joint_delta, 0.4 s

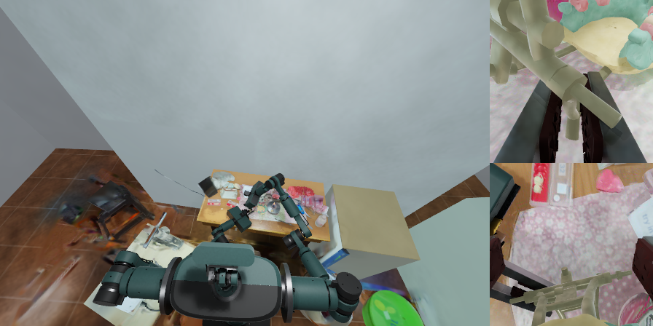R joints 153 -106 60 54 -144 92 -31, 496 -44 107, 14 41 -90, 95 -30 0, 60. L joints -82 -110 141 -86 21 26 -2, 461 -72 23, 64 -69 -34, -74 -67 -1, 8. Camera -73 -63 1177, 63 4 -78, 6 -100 0

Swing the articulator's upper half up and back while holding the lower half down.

R487512511520513495482526 L501501502499496503498492
